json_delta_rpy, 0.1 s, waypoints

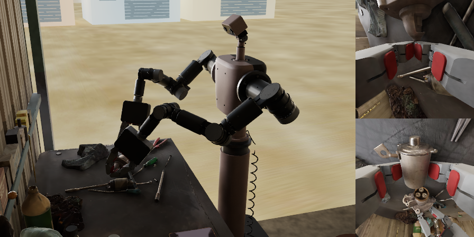R 542 -118 25, 24 31 -92, -81 58 -1, 44. L 658 107 27, 49 -35 -80, -64 47 -60, 11. Base. Camera 750 1659 856, -24 -91 -34, -97 25 0

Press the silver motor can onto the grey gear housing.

{"right": {"position": {"x": -0.2, "y": 0.7, "z": -0.2}, "rotation": {"roll": 0.2, "pitch": -0.5, "yaw": -0.3}, "grip": 0.41}, "left": {"position": {"x": -0.1, "y": -3.0, "z": 0.0}, "rotation": {"roll": -0.5, "pitch": 0.4, "yaw": -0.3}}}
